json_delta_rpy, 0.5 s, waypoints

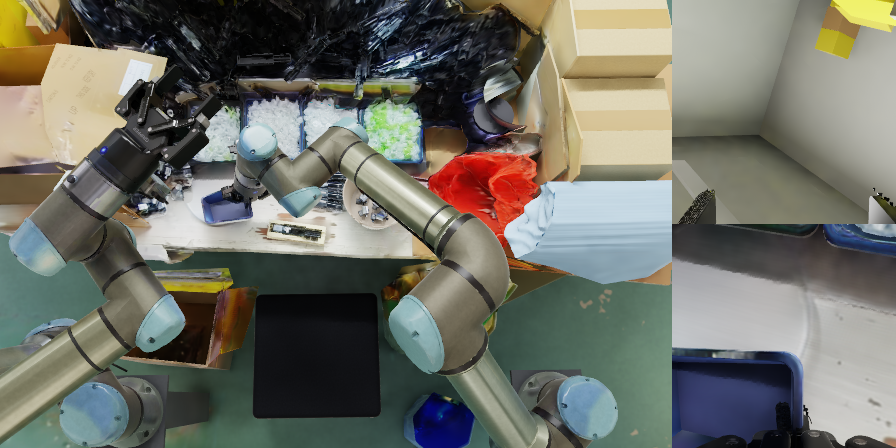R 478 214 63, -5 20 -98, 22 -95 -21, 4. L 434 190 690, 72 -68 16, 69 66 -29, 87. Camera 22 8 1396, 29 0 -96, -1 -100 0

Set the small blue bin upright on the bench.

{"right": {"position": {"x": 0.0, "y": 0.0, "z": -20.0}, "rotation": {"roll": 0.0, "pitch": 0.1, "yaw": 0.0}}, "left": {"position": {"x": 0.9, "y": 0.5, "z": 1.0}, "rotation": {"roll": 0.2, "pitch": 0.0, "yaw": -0.2}, "grip": 1.00}}
